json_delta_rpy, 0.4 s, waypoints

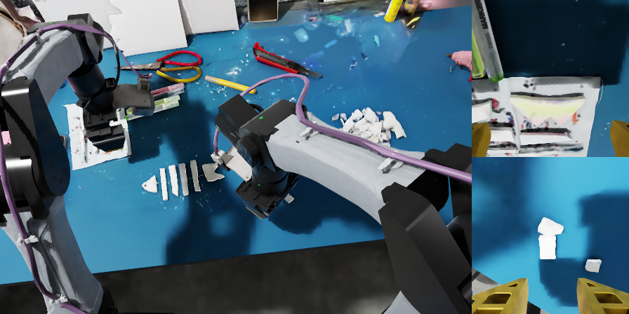R 236 -37 60, -2 -1 -100, 78 -62 0, 30. L 395 280 53, -3 1 -100, -96 -29 3, 82. Camera 0 -5 719, 44 4 -90, 2 -100 -3

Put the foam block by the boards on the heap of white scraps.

{"right": {"position": {"x": -3.9, "y": 0.1, "z": -1.3}, "rotation": {"roll": 0.1, "pitch": -0.5, "yaw": 1.2}, "grip": 0.34}, "left": {"position": {"x": -8.7, "y": -0.1, "z": 46.9}, "rotation": {"roll": -0.3, "pitch": -1.1, "yaw": 0.3}}}
